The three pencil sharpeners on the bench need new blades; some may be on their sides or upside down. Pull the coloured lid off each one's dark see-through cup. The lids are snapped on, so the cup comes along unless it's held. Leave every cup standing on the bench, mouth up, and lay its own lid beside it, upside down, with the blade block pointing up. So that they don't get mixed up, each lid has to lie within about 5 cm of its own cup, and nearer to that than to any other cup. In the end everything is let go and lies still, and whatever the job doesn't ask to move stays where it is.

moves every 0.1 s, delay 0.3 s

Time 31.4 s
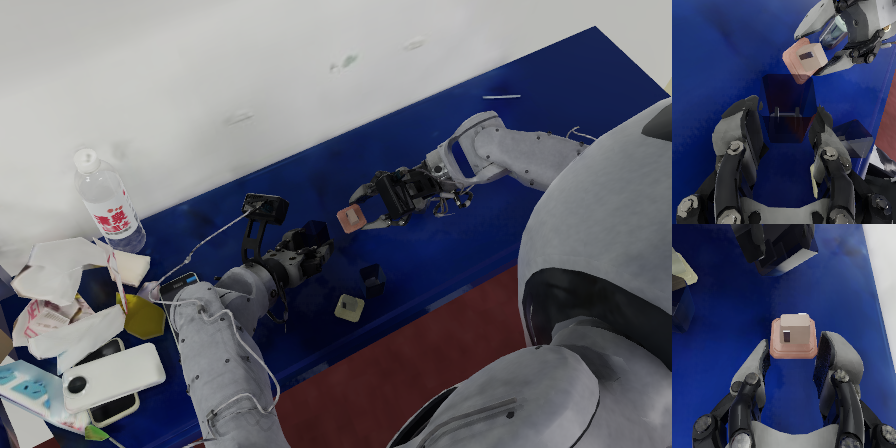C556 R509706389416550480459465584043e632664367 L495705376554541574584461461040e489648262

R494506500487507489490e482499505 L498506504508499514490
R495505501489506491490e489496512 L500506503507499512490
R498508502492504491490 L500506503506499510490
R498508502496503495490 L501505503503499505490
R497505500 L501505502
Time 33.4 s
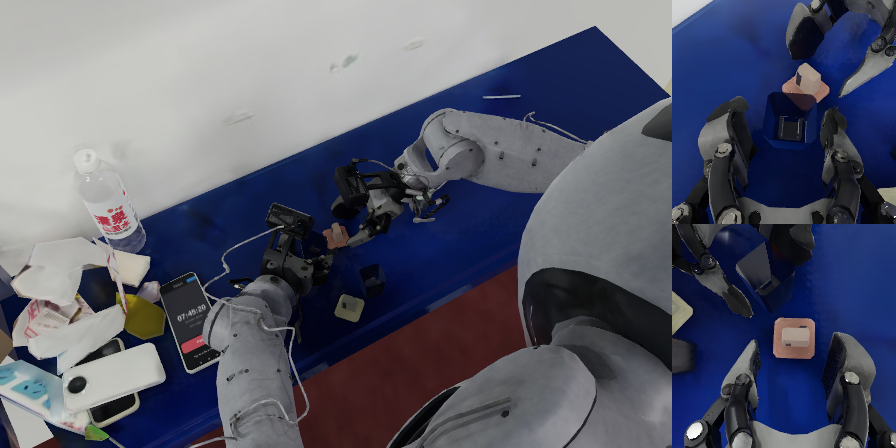C556 R503715388427564474468502595061e621662374 L493714381536541584592498461061e491650262

hold
R504495501501500500507 L498497494500500500507
R509490503501500500507 L495493489500500500507
R514479505 L491485480
R518472507 L489478474
R519473507500501501500e524493512 L491477479
R519479506500501502500e526492512 L495478486
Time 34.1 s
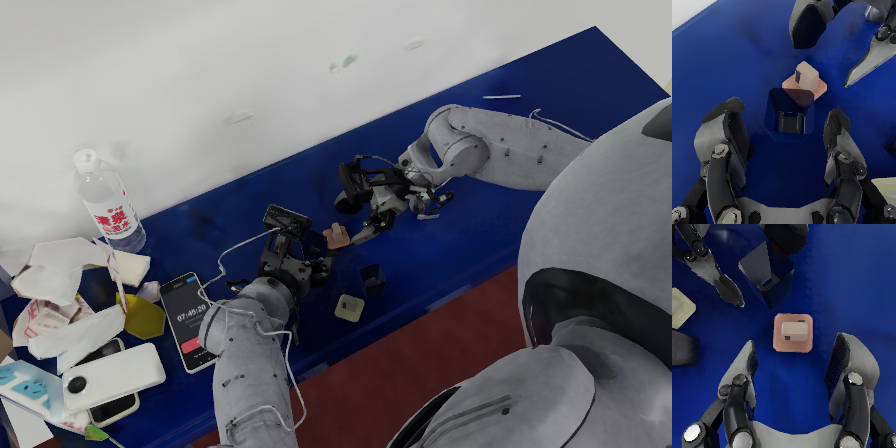C556 R506712389428564475468501595067e623662374 L492712378536541584592497461067e490649259

R526485507500501502500 L498481491
R531486509499503502500 L497485492
R524492508 L498491494
R524494507500502502500 L498492495
R529492509499502503500 L498491495
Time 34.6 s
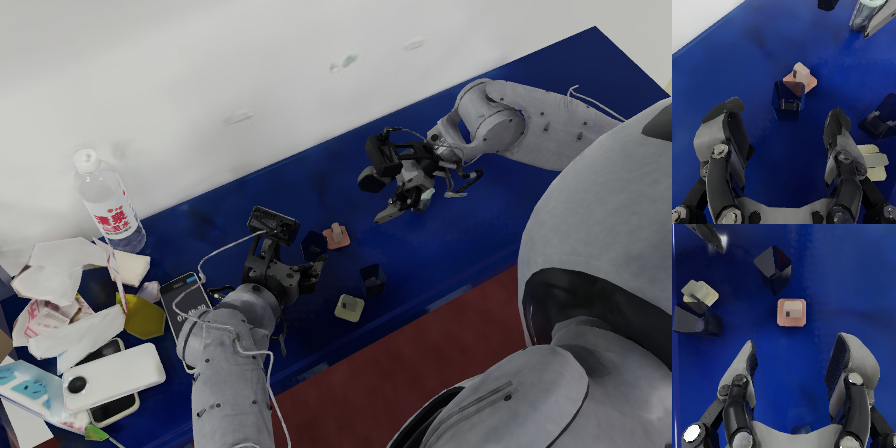C556 R516701393425562476470501595068e636659378 L489701371536541584592498461068e487644248

R525496508e526487505 L498493496
R523497507499502502500e525486504 L499494496
R527496508499503503500 L499493495
R529500509499503502500 L498492496
R525500507500503502500 L498493496
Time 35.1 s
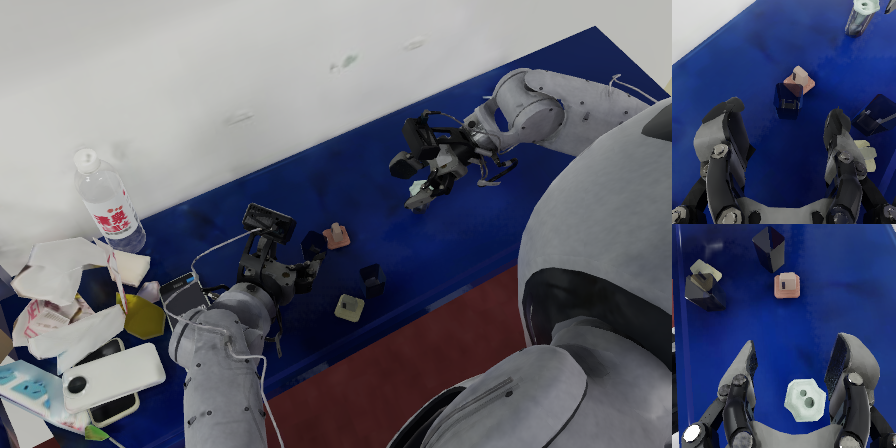C556 R529697397422559478474501597068e649654378 L488697369536541584592498461068e486642245

R521501505500503502500 L499494496
R519501505499503503500 L499495497
R516501505499503503500e516488498 L499495497
R515502504499503502500e515489499 L498495497
R512503502499503502500 L498495497
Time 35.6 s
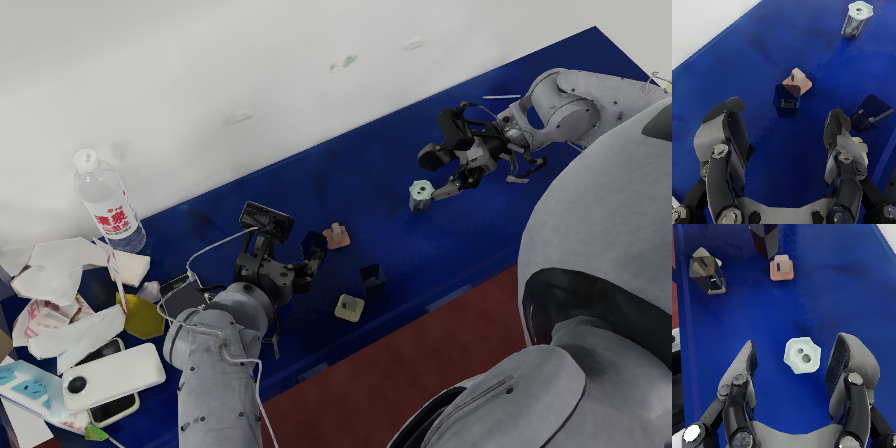C556 R540696401418554482479500598068e661649376 L487694367537541584592498461068e485640243

R510502502499504503500 L498494497
R508502502499504503500 L499496497
R508502501499503502500 L499499498
R507502501499503503500
R506502501500503503500
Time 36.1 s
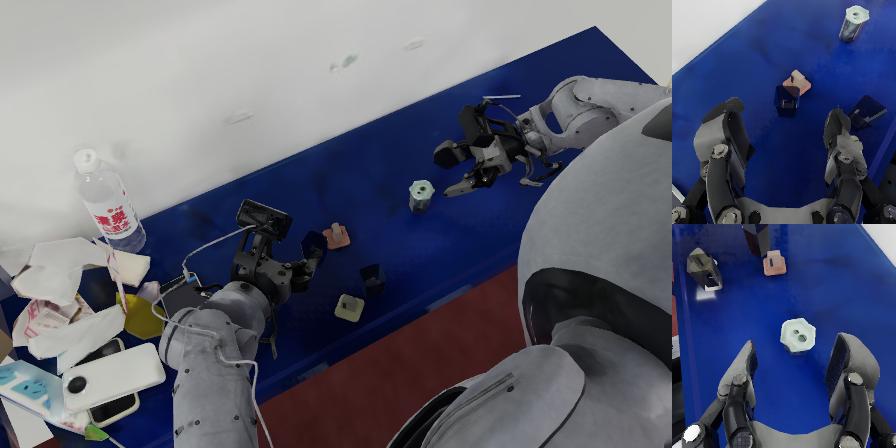C556 R546697404414549487485501599068e667645374 L487691366537541584592498461068e485639241

R506504501499503502500
R505503501499504503500 Le496496500
R504504502499503503500 Le496496500
R504506500499502502500
R503504501
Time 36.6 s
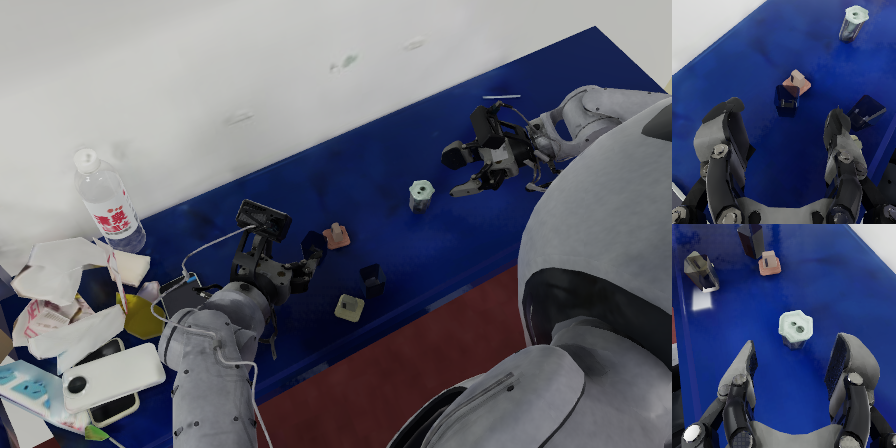C556 R549697405411544491491500600068e669644371 L486691366536541584592498461068e484639241

R501502499
hold
hold
hold
hold
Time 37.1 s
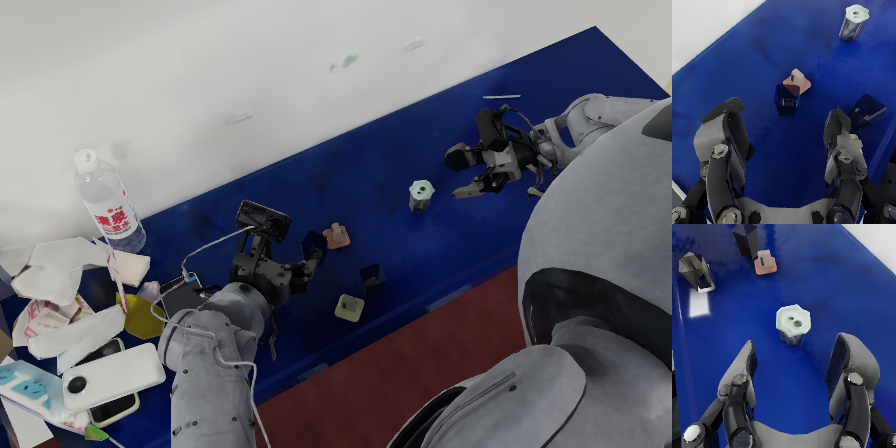C556 R550699405410542493493501600068e670645369 L486691366536541584592498461068e484638241

R496507500
R491514500
R486520499
R483523499
R485521499
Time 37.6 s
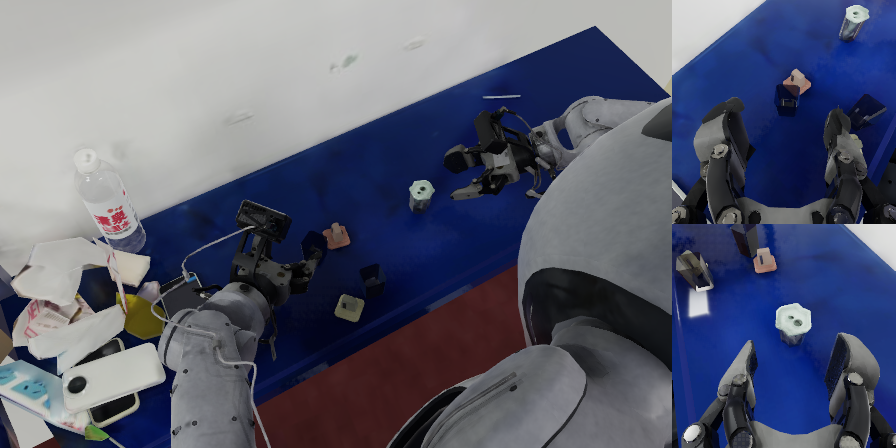C556 R549701405410543494493501600068e668646369 L486691366536541584592498461068e484638241

R487517500
R490512500
R492508500
R496503500499500500460
R498500500499500500460
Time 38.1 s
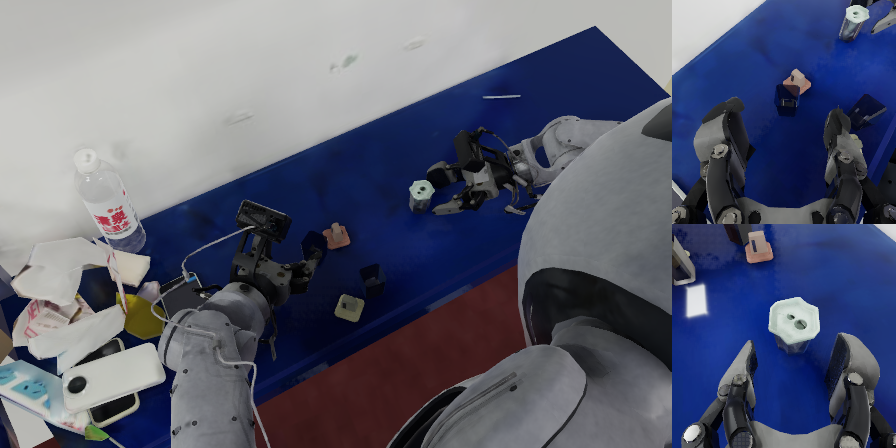C556 R543711404410543494494501600068e661652368 L486691366536541584592498461068e483638241

R499500500500499500460
R499500500500499500462
R499500500500500500462
R500500500500500500462
R499492498496499499490 L501498500503501503500
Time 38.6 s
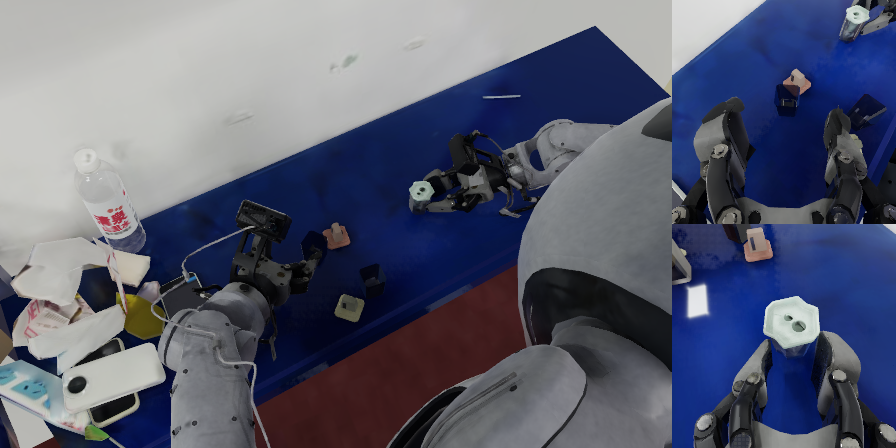C556 R542713404410542493493502600039e659654369 L486691366536541584592498461068e484638241

R498485496492498497490 L501497499505502506500
R492476491490497496490 L502498496507503509500
R487472485489496496490 L503497494508504510500
R489477487492496498490 L504499494505503507500
R488480484493497498490 L503499495505503507500
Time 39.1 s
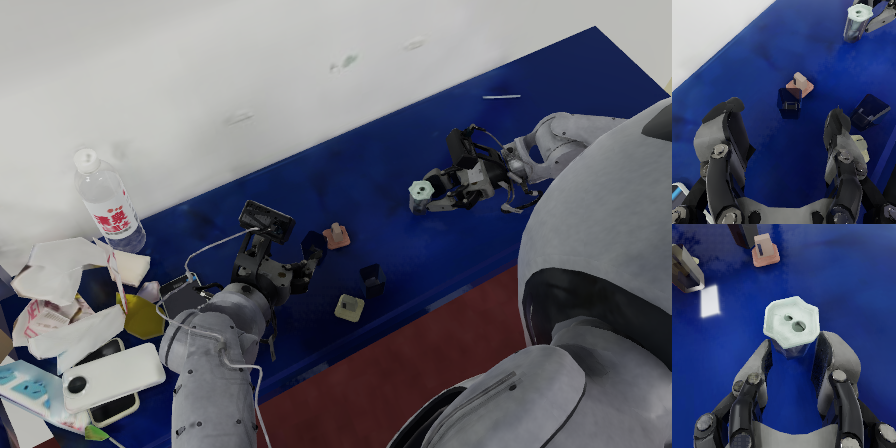C556 R541710402412545488492511599039e659653370 L486690366535538585591506459068e484637240

R485481478491497497490 L503498494507503508500
R483479477491496498490 L503499494506503508500
R483481477491496497490 L504499493506503508500
R482482474490497497490 L504498494507503508500
R482482475491497498490 L505500494506503507500
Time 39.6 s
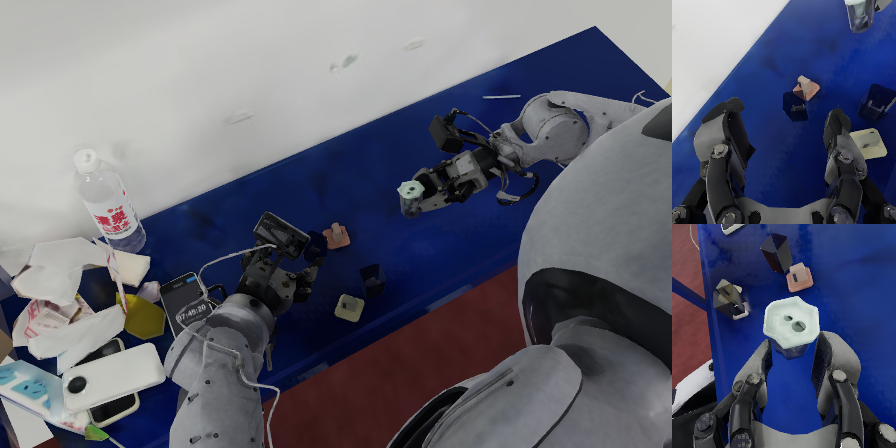C556 R535699393416547474487529595039e656653373 L487688363535532588586526456068e484636237

R482484475490496497490 L505499493506503508500
R481484473489496496490 L504498493507504510500
R484486478491497498490 L504499494506503508500
R485487479490496498490 L504499493507503508500
R484488477487496495490 L506498491509504511500
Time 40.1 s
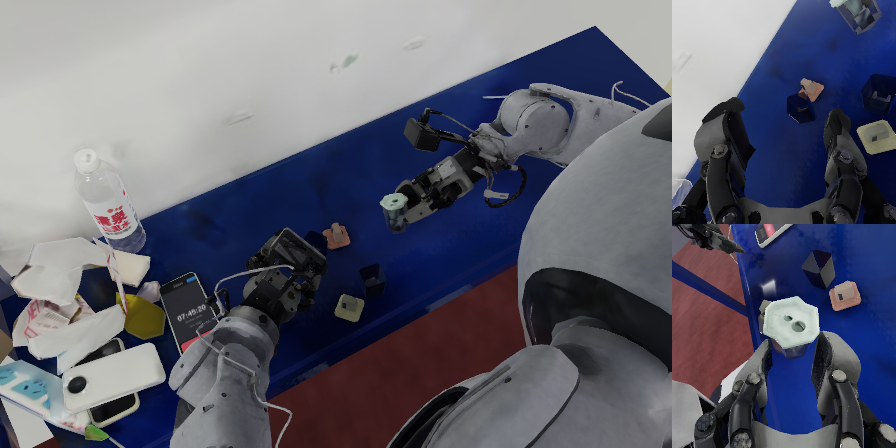C556 R527692380421547461485547587039e649656375 L489686361535526590578545456068e484635234

R483488478485496495490 L506499491509505512500
R485489480485495496490 L506498491509505512500
R488492484485495495490 L505498492509504512500
R489493486485496495490 L506499491509504512500
R491494489486496495490 L507499491510504512500
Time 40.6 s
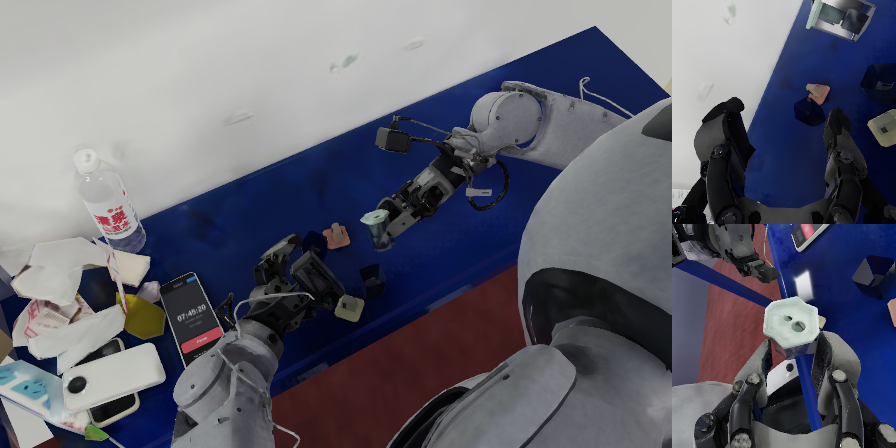C556 R519685368428542445484567572039e639659377 L492683357538518591564566460068e484633232

R492495490486495494490 L506499491510504512500
R493496492485495494490 L506500493509505512500
R493496493485496495490 L506500494509505513500
R494498494485496495490e485495511 L505499496510504513500
R495498495485496494490e485493514 L505498497510504512500
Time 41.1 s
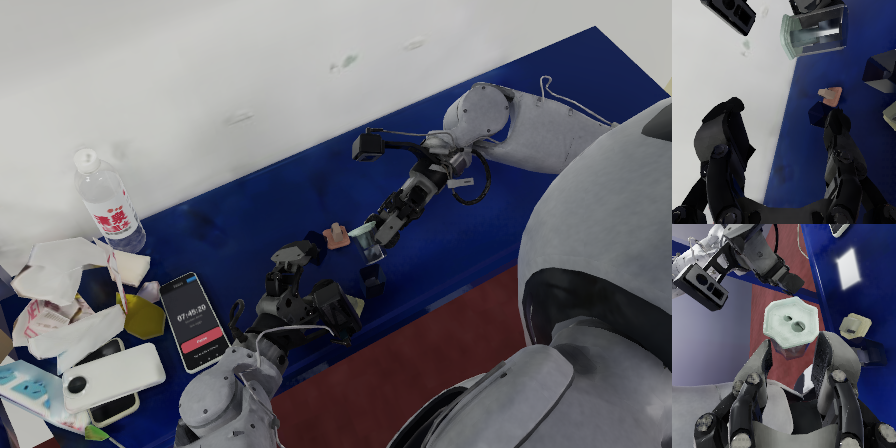C556 R515682361437531428486586549039e628660378 L495681353542510590543585471068e485633231

R497500497487496494490 L505500498509504512500
R497499497486496494490 L505500499510504512500
R496498495485495494490 L505499501510505512500
R495498496485495495490e481493510 L505500502510505512500
R495498496487497496490e485491512 L504500504509503510500
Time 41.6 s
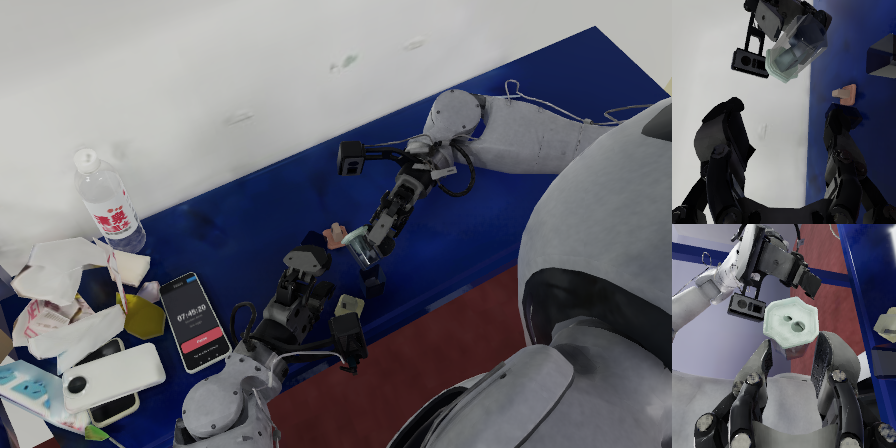C556 R513681358446515418493597523039e619659382 L498680351548504588519597485068e485634231

R497502497492497495490 L504501504506502508500
R499501498496498497490 L502501503503501504500
R498499499 L499500502
hold
hold
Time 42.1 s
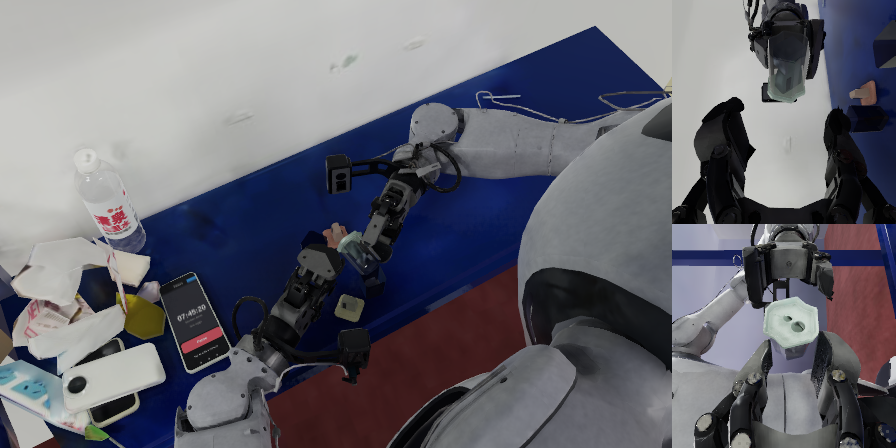C556 R512680355452501412500600501039e611657384 L501680352553500584501600499068e486637234

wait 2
L506500509
L511500517
L512499518
Re503493511 L510498515500501500500
Re503492514 L507499511500501500492
